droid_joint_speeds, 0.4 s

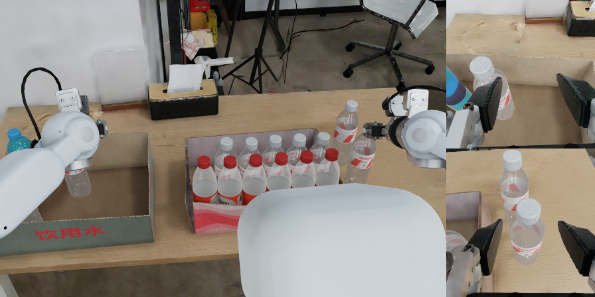R joints 63 23 -92 104 127 -24 47, 649 -360 251, 78 -9 -61, -12 -99 0, 53. L joints -52 -31 80 -93 -126 25 -46, 708 347 265, 79 10 -60, 13 -99 1, 52. Camera -178 116 986, 73 -8 -67, -11 -99 0

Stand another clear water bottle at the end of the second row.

[0.00, 0.00, 0.00, 0.00, 0.00, 0.00, 0.00, 0.46, 0.00, 0.04, 0.02, 0.08, 0.05, 0.05, 0.07, 0.46]
